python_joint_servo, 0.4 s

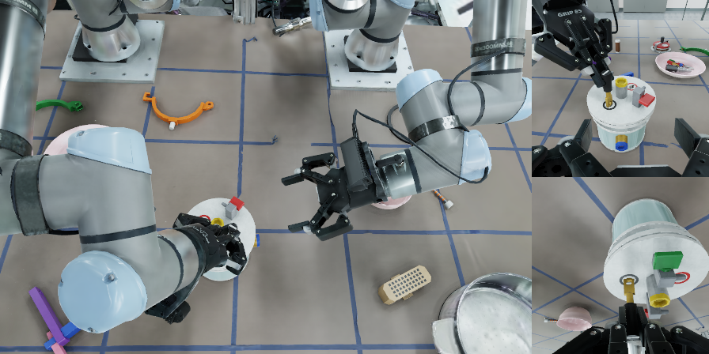R joints 100 -42 45 -65 -64 39, 632 -13 184, -50 36 -78, -59 -81 0, 15. L joints -81 -111 -111 -55 26 98, 580 85 192, 9 -89 -44, -99 -10 1, 88. Camera 876 14 801, -50 5 -86, 1 100 5
right.servo_j([1.741, -0.724, 0.780, -1.139, -1.122, 0.675])
right.gripper.move(0.015)
left.servo_j([-1.422, -1.944, -1.930, -0.966, 0.459, 1.706])
left.gripper.move(0.088)

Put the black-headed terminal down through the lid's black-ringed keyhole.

right.servo_j([1.740, -0.717, 0.790, -1.149, -1.125, 0.675])
right.gripper.move(0.000)
